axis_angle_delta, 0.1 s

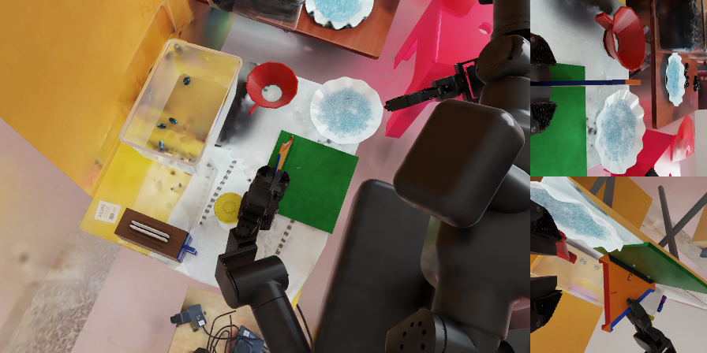R 141 -347 98, 81 53 -22, -5 45 89, 21. L 357 -90 94, -3 -87 -50, -100 4 -1, 4. Camera 252 300 1317, 10 -29 -95, -95 -32 0

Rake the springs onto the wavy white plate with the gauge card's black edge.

right position: -1.8 -1.2 -1.2; rotation: 0.52 0.49 -0.70 10.0; gripper: 2.2
left position: 0.0 0.0 0.0; rotation: 0.62 0.73 0.28 0.1; gripper: 0.0
